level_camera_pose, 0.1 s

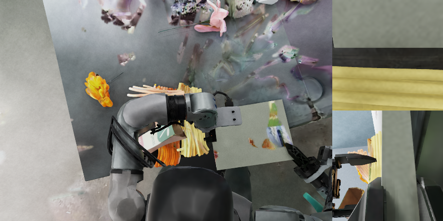R 247 827 -23, -65 10 75, 1 99 -12, 13. L 21 807 41, 6 99 -8, 12 -9 -99, 82. Camera 849, -12 99 10, 99 12 0
R562707244435510575501599488013 L505702260506599492512491401082

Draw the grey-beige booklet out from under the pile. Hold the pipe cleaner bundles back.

R562706245435510575502599489000
